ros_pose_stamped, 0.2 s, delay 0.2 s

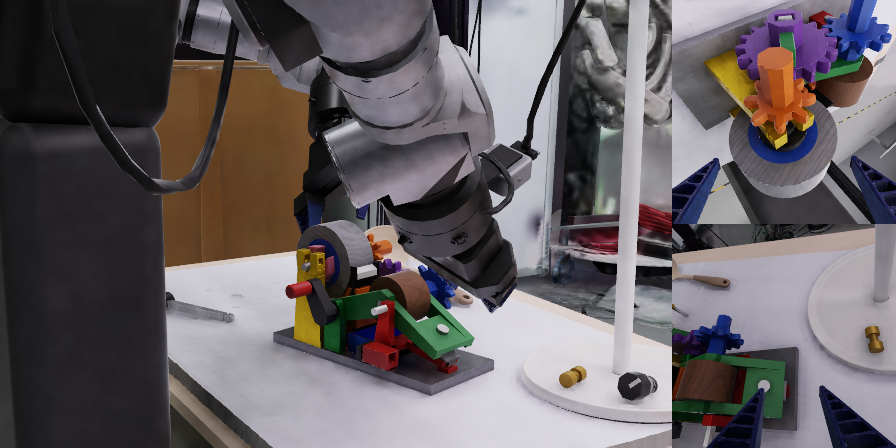R 313 -141 114, 63 50 -59, 36 -86 -35, 45. L 287 100 133, -32 -61 -72, 20 -79 58, 102. Camera -261 -909 385, 47 86 -21, 88 -48 0
right_pose: {position: {x: 0.3132, y: -0.1412, z: 0.1136}, orientation: {x: -0.885, y: -0.098, z: -0.385, w: 0.241}}
right_gripper: {position: 0.0447}
left_pose: {position: {x: 0.2870, y: 0.0996, z: 0.1326}, orientation: {x: 0.927, y: 0.043, z: -0.189, w: 0.320}}
left_gripper: {position: 0.1021}

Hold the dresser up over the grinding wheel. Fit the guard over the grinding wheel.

right_pose: {position: {x: 0.3271, y: -0.1612, z: 0.1062}, orientation: {x: -0.889, y: -0.102, z: -0.394, w: 0.209}}
right_gripper: {position: 0.0439}
left_pose: {position: {x: 0.2913, y: 0.1097, z: 0.1435}, orientation: {x: 0.931, y: 0.021, z: -0.175, w: 0.320}}
left_gripper: {position: 0.1034}
